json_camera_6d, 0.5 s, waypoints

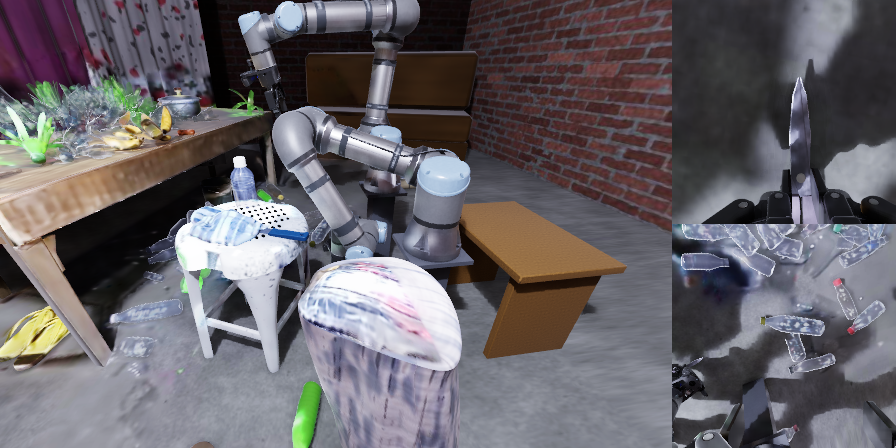R -207 -422 1110, 23 76 60, 10 -64 77, 88. L 18 246 1126, 0 88 47, 93 -17 33, 18. Camera 778, 0 -88 -47
{"right": {"position": [-0.207, -0.422, 1.110], "rotation": [-0.968, 0.119, 0.222, 0.097, -0.636, 0.765], "gripper": 0.088}, "left": {"position": [0.018, 0.246, 1.126], "rotation": [-0.375, -0.437, 0.818, 0.927, -0.172, 0.333], "gripper": 0.018}}

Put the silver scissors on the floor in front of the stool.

{"right": {"position": [-0.207, -0.421, 1.110], "rotation": [-0.967, 0.119, 0.223, 0.098, -0.635, 0.766], "gripper": 0.088}, "left": {"position": [0.018, 0.257, 1.132], "rotation": [-0.373, -0.438, 0.818, 0.928, -0.172, 0.331], "gripper": 0.000}}
